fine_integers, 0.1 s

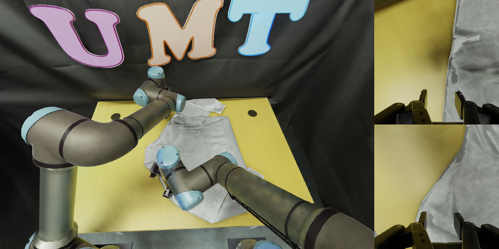R 280 22 87, 2 -1 -100, 91 -41 2, 44. L 706 94 90, 1 -1 -100, -39 -92 0, 44. Camera 15 -21 901, 61 -3 -79, -4 -100 1
27987,2168,8716,26256,16899,206,4372,70645,9353,8986,30728,-6274,135,4389

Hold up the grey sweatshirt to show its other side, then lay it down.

27624,2931,8308,27294,15201,113,4388,71008,8469,8574,30677,-6550,92,4388
